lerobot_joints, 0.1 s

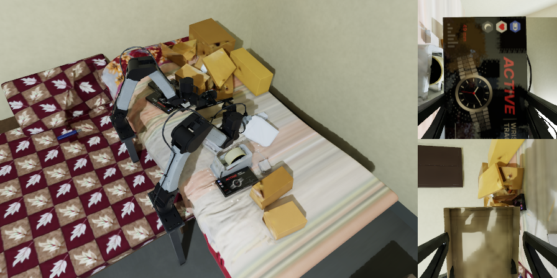R joints 13 119 64 45 -50 80, 472 -36 264, 44 89 -12, -3 -11 -99, 98. L joints -19 119 54 63 51 -89, 417 1 265, 34 -94 -2, 2 -1 100, 96. Camera -81 -777 1150, 33 55 -77, 86 -52 0
{"right_j1.pos": 13.3, "right_j2.pos": 119.5, "right_j3.pos": 63.8, "right_j4.pos": 45.0, "right_j5.pos": -50.3, "right_j6.pos": 80.4, "right_grip.pos": 100, "left_j1.pos": -18.7, "left_j2.pos": 118.8, "left_j3.pos": 53.8, "left_j4.pos": 63.4, "left_j5.pos": 51.4, "left_j6.pos": -89.4, "left_grip.pos": 98}

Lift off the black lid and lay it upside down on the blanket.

{"right_j1.pos": 14.8, "right_j2.pos": 119.5, "right_j3.pos": 61.6, "right_j4.pos": 48.9, "right_j5.pos": -48.7, "right_j6.pos": 82.5, "right_grip.pos": 100, "left_j1.pos": -18.6, "left_j2.pos": 118.9, "left_j3.pos": 53.9, "left_j4.pos": 63.6, "left_j5.pos": 51.5, "left_j6.pos": -89.4, "left_grip.pos": 95}
